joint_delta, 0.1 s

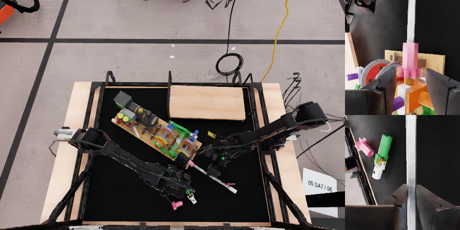R joints 14 86 30 7 -21 58, -143 -149 61, -50 51 -70, 61 -37 -70, 9. L joints -26 128 94 -32 -41 21, -117 -39 88, 45 -57 -68, -60 37 -71, 29. Camera -297 6 1043, 41 1 -91, 1 -100 -1

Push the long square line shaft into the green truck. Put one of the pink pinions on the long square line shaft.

R500500500500500500491 L491478490481497488499
